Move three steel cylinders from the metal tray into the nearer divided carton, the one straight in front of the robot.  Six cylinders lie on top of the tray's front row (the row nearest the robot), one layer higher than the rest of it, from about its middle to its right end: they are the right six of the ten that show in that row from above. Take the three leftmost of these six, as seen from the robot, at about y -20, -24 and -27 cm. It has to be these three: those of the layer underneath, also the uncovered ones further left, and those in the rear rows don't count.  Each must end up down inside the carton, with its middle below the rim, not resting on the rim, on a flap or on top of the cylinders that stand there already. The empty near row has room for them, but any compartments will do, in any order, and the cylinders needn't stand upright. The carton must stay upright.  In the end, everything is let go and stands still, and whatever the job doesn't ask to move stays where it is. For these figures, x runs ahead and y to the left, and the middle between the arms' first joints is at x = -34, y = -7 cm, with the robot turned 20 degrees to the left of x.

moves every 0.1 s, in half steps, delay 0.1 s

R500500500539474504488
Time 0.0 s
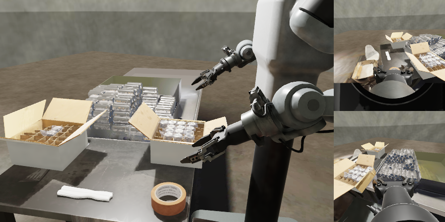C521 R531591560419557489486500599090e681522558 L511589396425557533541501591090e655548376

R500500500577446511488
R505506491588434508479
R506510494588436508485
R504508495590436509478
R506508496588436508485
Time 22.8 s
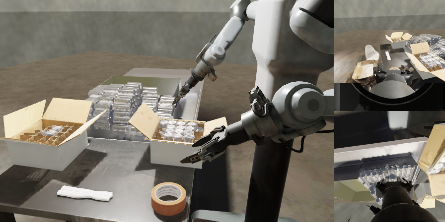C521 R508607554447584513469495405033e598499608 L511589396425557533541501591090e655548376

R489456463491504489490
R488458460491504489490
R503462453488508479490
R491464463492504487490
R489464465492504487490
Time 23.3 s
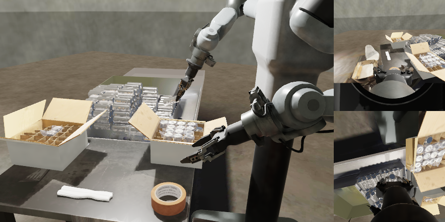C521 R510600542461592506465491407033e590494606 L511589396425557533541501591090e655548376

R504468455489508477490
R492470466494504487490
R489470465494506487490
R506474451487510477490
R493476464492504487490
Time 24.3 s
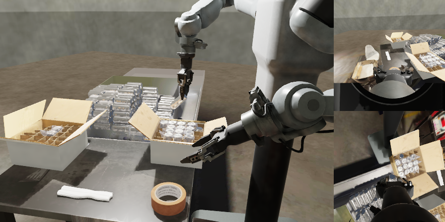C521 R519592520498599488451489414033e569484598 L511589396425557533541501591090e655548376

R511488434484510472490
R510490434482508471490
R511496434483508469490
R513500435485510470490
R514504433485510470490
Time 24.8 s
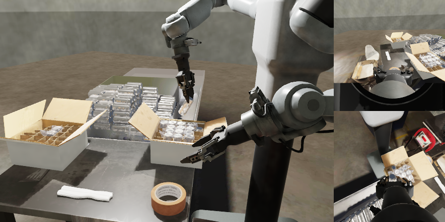C521 R525591500526592469440491421033e556486591 L511589396425557533541501591090e655548376

R517504432483508469490
R515506437485508470490
R511506447487506475490
R508504458490506480490
R502500475493504489490
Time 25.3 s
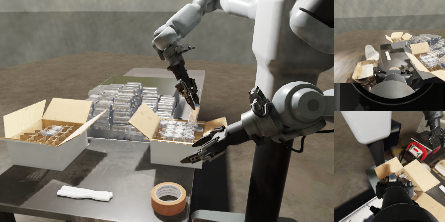C521 R529592488543580458434496425033e548491586 L511589396425557533541501591090e655548376

R503500480494502492490
R501498477495502490490e484502486
R501498477495504490490e482502484
R499500483496504492490
R501500485496502492490
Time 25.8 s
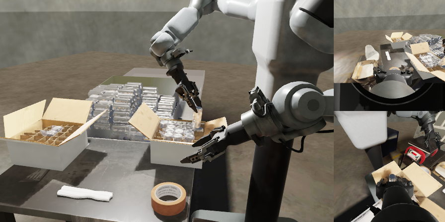C521 R530593483547575453432497427033e544493583 L511589396425557533541501591090e655548376

R501500485496502494490
R501498485496502494490
R501496484496502494490
R498496487
R496496492
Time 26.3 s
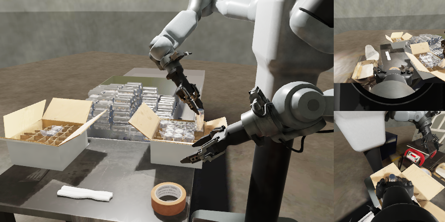C521 R532594480550571451431499428033e542495582 L511589396425557533541501591090e655548376

R495494496
R494494498
R494494498
R494494498
R494494498
R496496499
R496498499
hold
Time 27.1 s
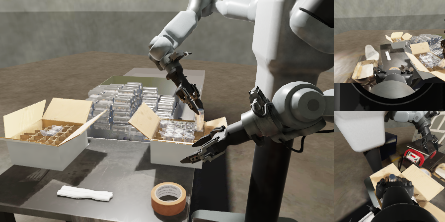C521 R531593480550571450431498428033e542495581 L511589396425557533541501591090e655548376

hold
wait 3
R502504501
R502510501
R501514503
R501516503
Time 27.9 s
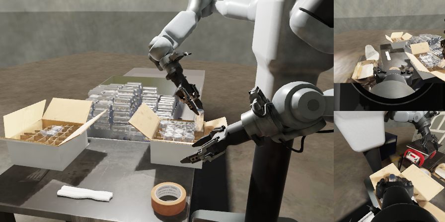C521 R531594480550571450431498428033e542496581 L511589396425557533541501591090e655548376

R501516503
R502516501
R502516501
R502518501
R501516503
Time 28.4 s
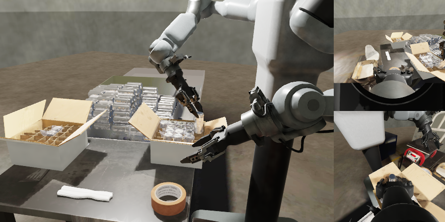C521 R531597480550571450431498428033e541497581 L511589396425557533541501591090e655548376

R501516503
R500516500
R502516501
R502516501
R501518503
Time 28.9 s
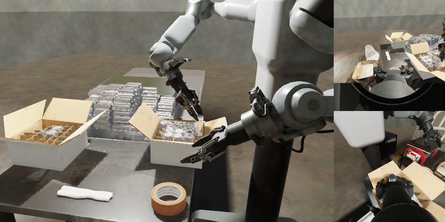C521 R531600480550571450431498428033e541499580 L511589396425557533541501591090e655548376

R501516503
R502516501
R502516501
R502516501
R501516503
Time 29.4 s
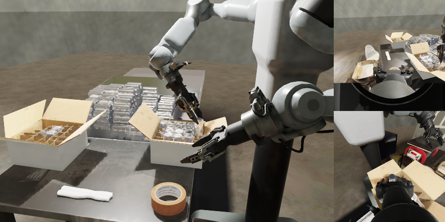C521 R531603480550571450431498428033e540500580 L511589396425557533541501591090e655548376

R502518501
R502516501
R502516501
R501516503
R501516503
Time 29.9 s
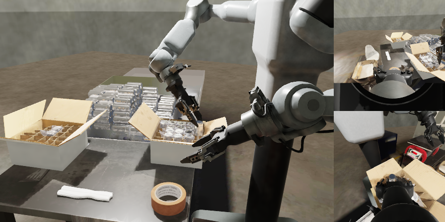C521 R531606480550571450431498428033e539502579 L511589396425557533541501591090e655548376

R502516501
R502518501
R502516501
R502516501
R502516501
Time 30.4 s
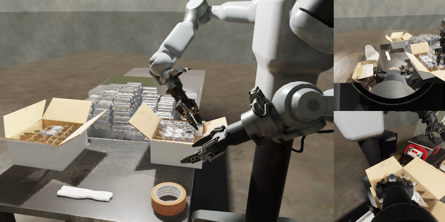C521 R531610479550571450431498428033e538504578 L511589396425557533541501591090e655548376

R503516503
R503516503
R502518501
R502516501
R502510501
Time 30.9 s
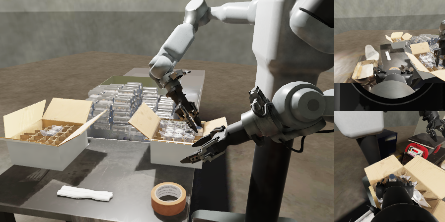C521 R531613479550571450431498428033e538505577 L511589396425557533541501591090e655548376

R501506503
R502504501
R502504501
R502504501
R501502503
R501502503
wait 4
R500502500501500498514
R500500500501500498506
R502500501500500500505
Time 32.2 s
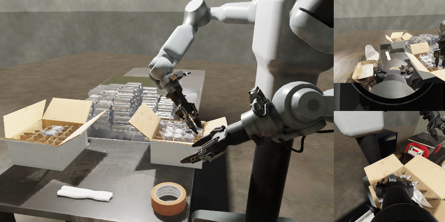C521 R531613479551570450431499428039e538506577 L511589396425557533541501591090e655548376

hold
hold
hold
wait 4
R498458512503498503500
R494412523506498508500
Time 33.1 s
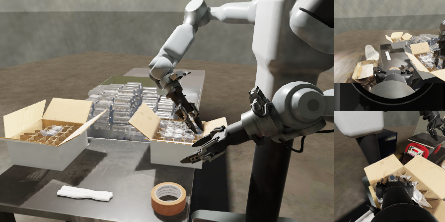C521 R532611481551571452431500427039e539503579 L511589396425557533541501591090e655548376

R479422544508496520500
R471456562511494529500
R480480552511496523500
R481484551511496523500
R477490562514494528500
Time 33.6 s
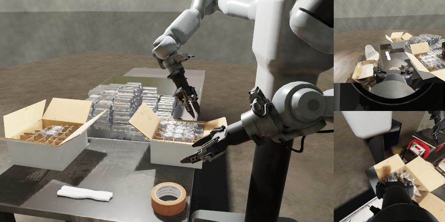C521 R528601493538584462436494423039e548492586 L511589396425557533541501591090e655548376

R482490549509496522500
R483490549510496520500
R479494563515494526500
R483492549510496520500
R483492549509496522500
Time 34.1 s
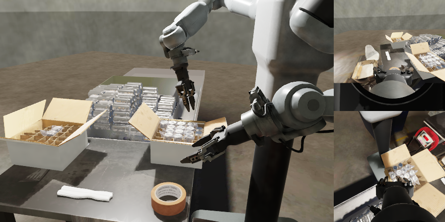C521 R524599507522594474442491419039e558487593 L511589396425557533541501591090e655548376

R478496564514494528500
R486494548510496520500
R486496548510496520500
R479500563515494526500
R487500546510496520500
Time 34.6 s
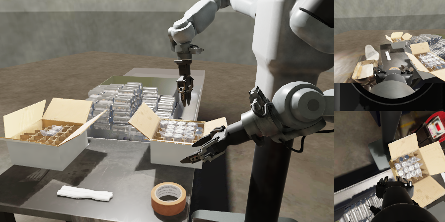C521 R519600523501599488450489414039e570486599 L511589396425557533541501591090e655548376

R487502546508496520504
R482506561512494527505
R488504549510496520500
R492506548509496518500
R479510563513494525500
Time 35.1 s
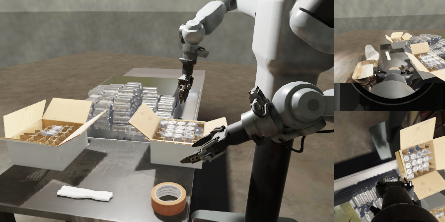C521 R514601537480598498458490410043e583490604 L511589396425557533541501591090e655548376

R490510549508496520500
R493512546508498520500
R484516560513494525500
R494518549511496518500
R498522550509498518500
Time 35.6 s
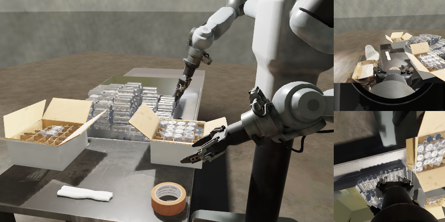C521 R511604549463593506464492407043e596497607 L511589396425557533541501591090e655548376

R487520559513494525500
R497524552509498518500
R501526549508498515500
R492520556510496520500
R498524556509500518500
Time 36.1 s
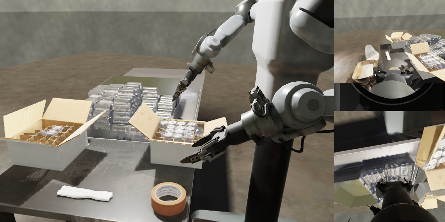C521 R506607562444582512472495404043e609504608 L511589396425557533541501591090e655548376

R503520535506502508500
R501516528504500506500
R495510528505498510500
R498514531506500508500
R502514526504500506500
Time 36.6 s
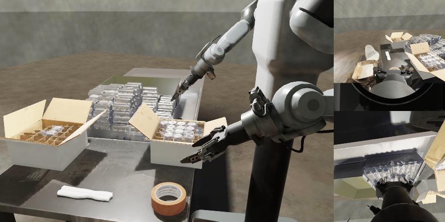C521 R506610569436575516473497404043e616507607 L511589396425557533541501591090e655548376

R499510521504498506500
R500510519503500505500
R501510517503500503500
R499508516503498503500
R499508516503498505500
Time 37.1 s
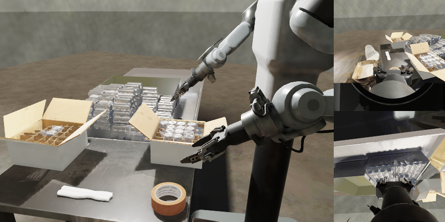C521 R505611572432572517475499403043e618507607 L511589396425557533541501591090e655548376

R501506515
R503506509
R501502504
R499502504
hold
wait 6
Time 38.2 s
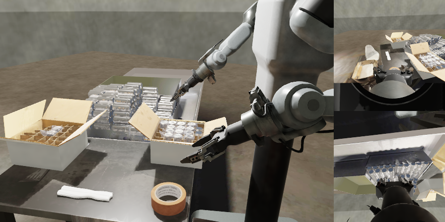C521 R505612574431571517475499403043e617507607 L511589396425557533541501591090e655548376

hold
R496518499
R494532500
R497538497
R497524495
R500520494
R501518496
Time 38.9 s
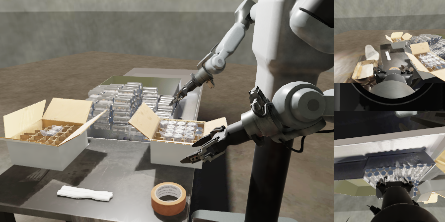C521 R503618574431570517475499403043e606503608 L511589396425557533541501591090e655548376

R503518497
R504518493
R503518491
R506520489
R508516490
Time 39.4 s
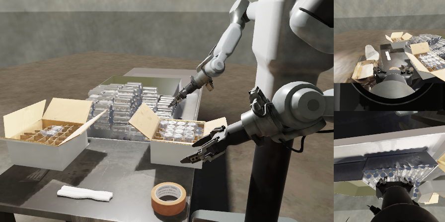C521 R502620574430569518474499403044e600502608 L511589396425557533541501591090e655548376

R508510494499498497487
R506504502501498498487
R504504499501498498460
R501500496498498499466
R502500494498500499469
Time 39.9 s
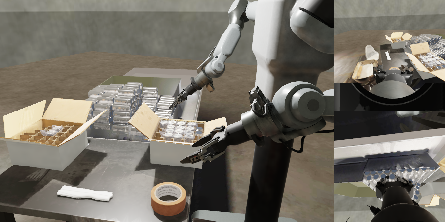C521 R503622575431570518475500403033e599502608 L511589396425557533541501591090e655548376

R502500494500500500469
R502500494500498500469
R502500494
R502500494
R502500494
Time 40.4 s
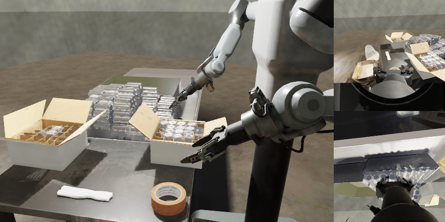C521 R503622575431570518475500403033e600502608 L511589396425557533541501591090e655548376

R502500494
R502500494
R500500494
R499500496
R499500496
R500462487
R500424481499500497490
R496402461491508495490
